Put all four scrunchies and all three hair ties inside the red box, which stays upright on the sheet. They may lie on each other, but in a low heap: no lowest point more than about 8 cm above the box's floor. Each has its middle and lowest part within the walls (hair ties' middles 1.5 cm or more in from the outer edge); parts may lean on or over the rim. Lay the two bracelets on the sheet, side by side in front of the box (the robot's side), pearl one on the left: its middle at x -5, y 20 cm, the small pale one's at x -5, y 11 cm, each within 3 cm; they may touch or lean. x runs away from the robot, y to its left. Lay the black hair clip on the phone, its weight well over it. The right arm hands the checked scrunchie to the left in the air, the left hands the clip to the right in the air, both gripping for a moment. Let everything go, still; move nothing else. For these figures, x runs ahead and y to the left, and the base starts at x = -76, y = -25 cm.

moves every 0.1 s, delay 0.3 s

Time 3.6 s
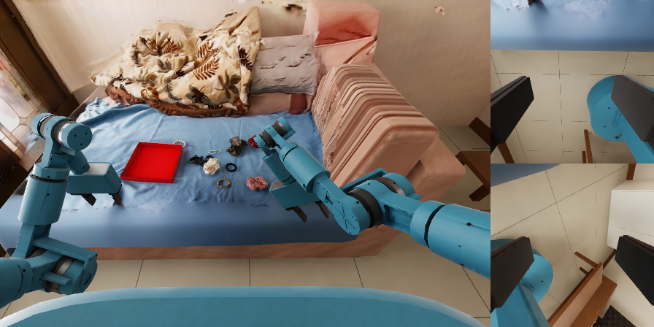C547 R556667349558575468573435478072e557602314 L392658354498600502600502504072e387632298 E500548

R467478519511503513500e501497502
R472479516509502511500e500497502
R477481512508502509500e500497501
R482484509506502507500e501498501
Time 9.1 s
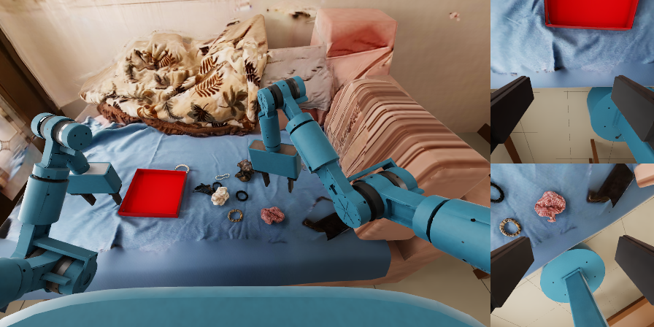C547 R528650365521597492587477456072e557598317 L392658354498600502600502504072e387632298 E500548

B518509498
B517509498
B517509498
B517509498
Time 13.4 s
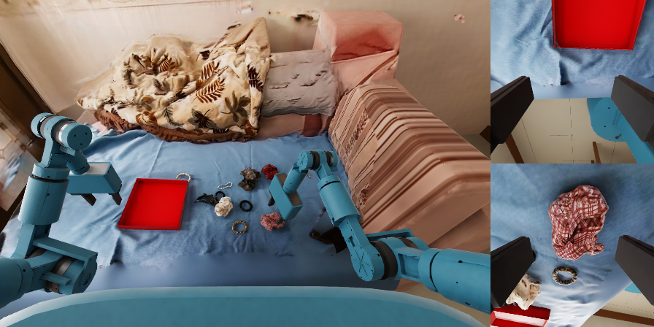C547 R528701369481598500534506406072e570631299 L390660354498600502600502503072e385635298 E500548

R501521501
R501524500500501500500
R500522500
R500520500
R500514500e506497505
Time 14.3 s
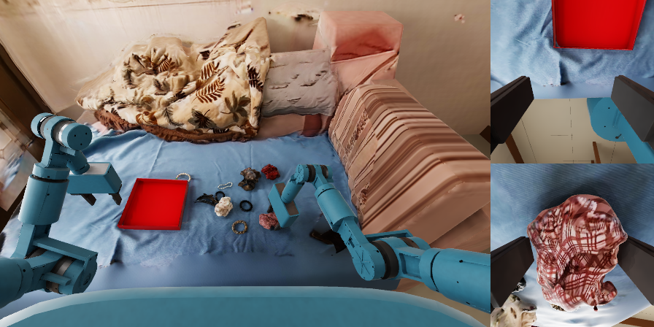C547 R528716370481598501530507405072e570631300 L390660354498600502600502503072e385635298 E500548

R500502500500500500460
R500501500500500500460
R500500500500500500460
R500494500500500500460
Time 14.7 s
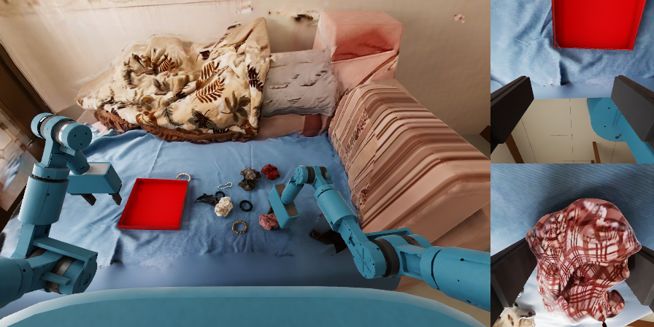C547 R528718370481598501530507405063e571631300 L390660354498600502600502503072e385635298 E500548

R500489500
R500482500
R500476500e508500502
R500480501e509499503
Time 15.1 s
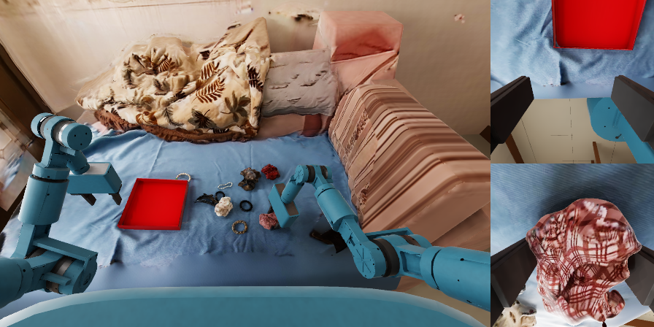C547 R528716370481598501530507405063e571631300 L390660354498600502600502503072e385635298 E500548

R502487501
R500493501
hold
hold
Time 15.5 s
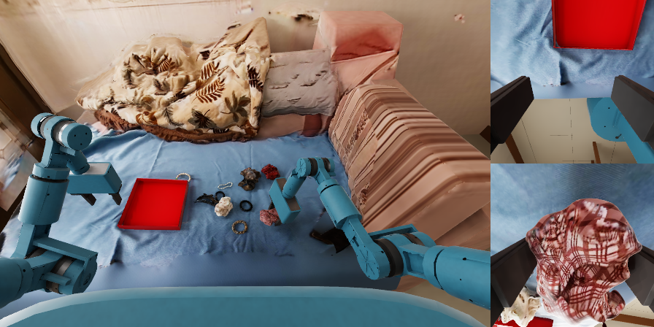C547 R528708370481598501530507405063e573631300 L390660354498600502600502503072e385635298 E500548

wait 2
R493499498501499501490 L507502500500501497500
R485497497502497503490 L513505499500501493500
R472494494504494506490 L524509498501502487500
R460492491506492508490 L534512498501503482500
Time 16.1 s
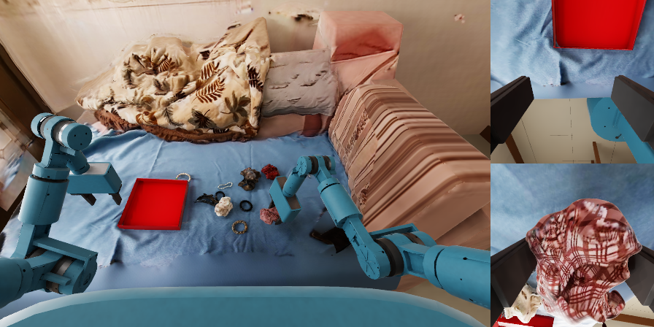C547 R528707370481598502530507405063e573632300 L390660354499600502600501503072e385635297 E500548

R450490489507491510490 L544515497501503476500
R444489487508490511490 L551518497502504472500
R443488486509489511490e492507486 L554519497503504472500
R443488486509489511490e494506488 L554519496503504472500
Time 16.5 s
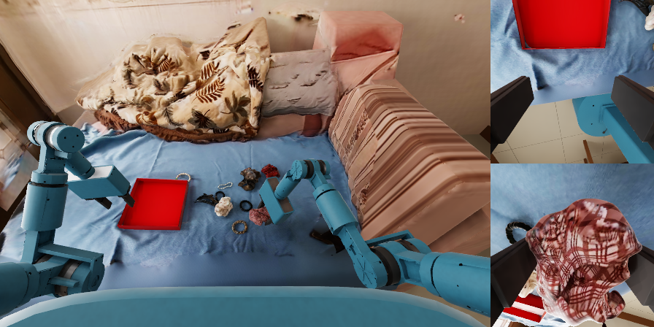C547 R515704368471596506538517409063e571634296 L403665353522598503598478499072e390638294 E500548

R445489486510489510490 L553519496503504471500
R444488487510490510490 L552518496503503471500
R449490488509492509490 L544516496503502476500
R455491489509493508490 L537514496502502480500
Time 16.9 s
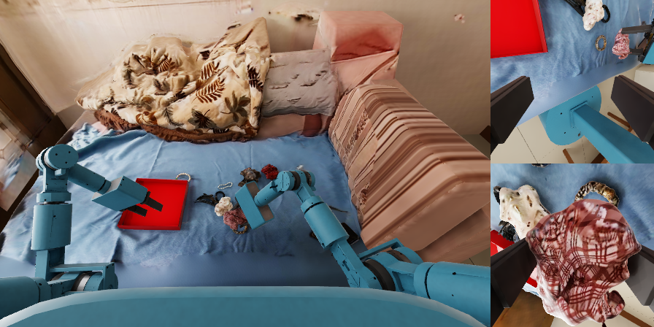C547 R490698362454588514547537420063e566637289 L427673353562579505579439490072e398645285 E500548

R468494492506495506490e500500499 L526509498501501486500e497505490
R480496494503497504490e506499505 L516506498501500491500e493504492
R492498498502498501490 L507504498501501496500
L501501499
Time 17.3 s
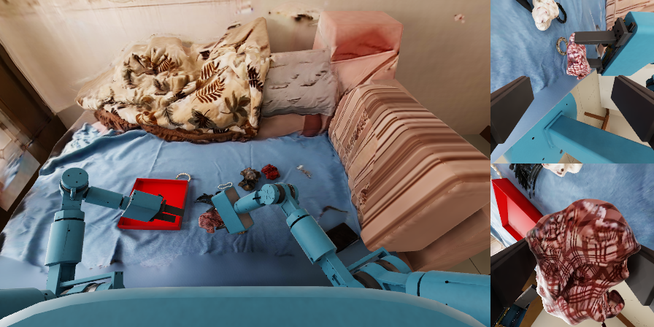C547 R468694357440578519550554433063e561638284 L445679352585552506553417483072e403648278 E500548

hold
hold
L505504499
L511507497
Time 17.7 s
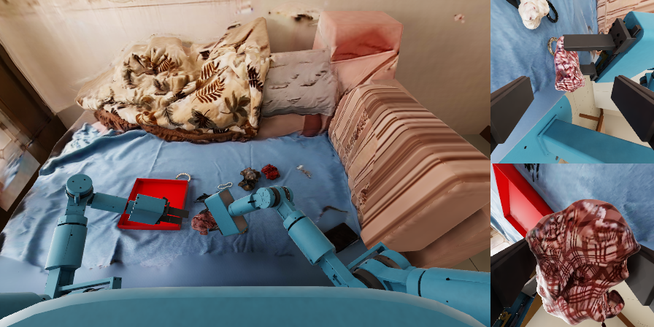C547 R464693356438576519550557435063e561638285 L448680351588547506547414483072e402649276 E500548

L518510496
L523514497
L522513498e500503493
L520510499e496503495
L515509498
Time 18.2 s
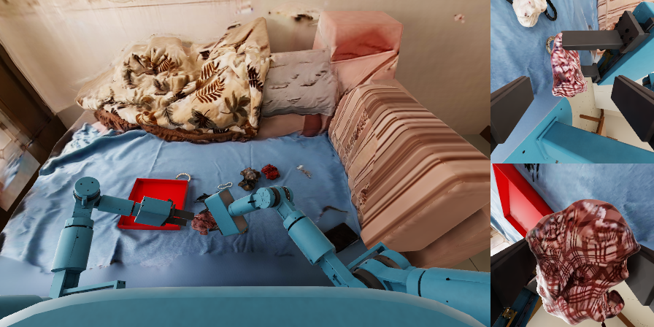C547 R464693356438576519550557435063e561638285 L453683351588547506547414482072e404650274 E500548

L510506500
L506503500499500500493
L502500500499500500493e489502498
L500500500500500500487e488502498
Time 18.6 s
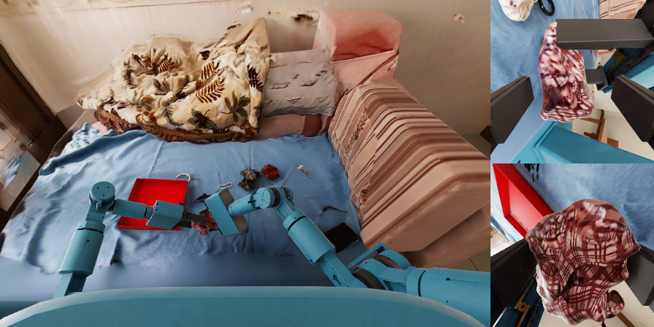C547 R464693356438576519550557435063e561638285 L461688351588547506547414482072e405650273 E500548

L499501498500500500487
L500500500500500500487
L500500500500500500487
L500500500500500500487
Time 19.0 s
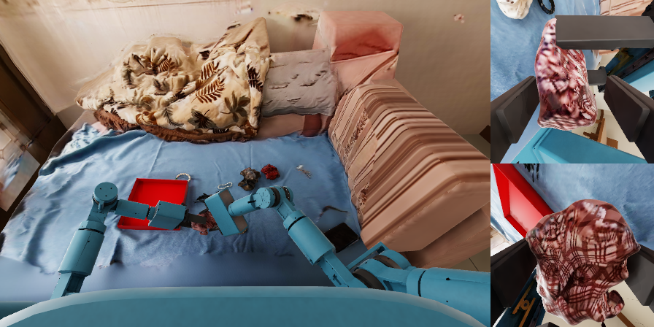C547 R464693356438576519550557435063e561638285 L462688351588547505547414483056e403651272 E500548

L500500500500500500487
L500500500500500500487
L500500500500500500493
R500500500500500500514 L501500500500500500493
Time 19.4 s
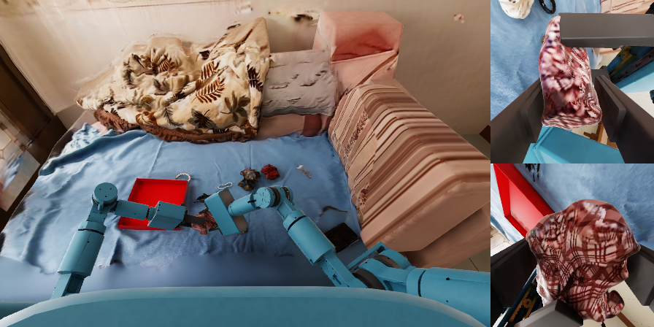C547 R464693356438576519550557435063e561638285 L462689351588548506548414483038e403651272 E500548

R500500500500500500510 L501500500500500500493
R505493498500500500508
R511486496e518504504 Le490501499
R522477492e530509503 Le488501499
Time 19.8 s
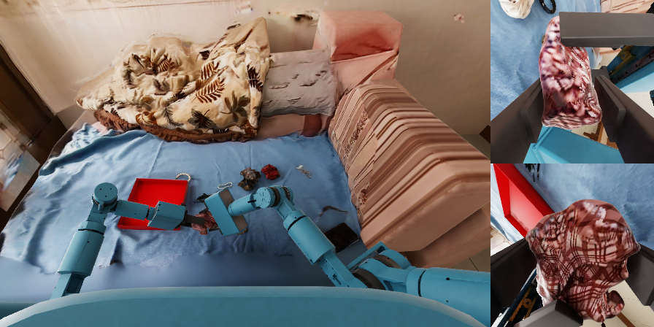C547 R464693356438576519550557435068e562638285 L462689351588548506548414483038e403651272 E500548

R533469488
R541483475502502493500 L492501504502500503490
R546498465503503487500 L484503508504501505490
R545507459502503486500 L470506516506502509490
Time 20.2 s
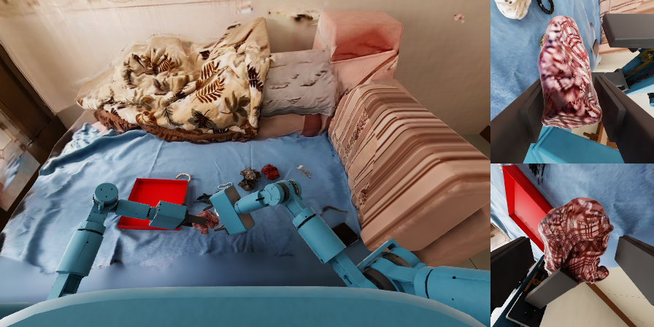C547 R471684354438576519550557435072e570640285 L463688351588547506547414482038e400651272 E500548

R544509460503503486500 L458508523509502514490
R544511458503503485500 L450508528511503517490
R543511458503503485500 L446509530511504518490
R539510460503502487500 L445511529511504518490
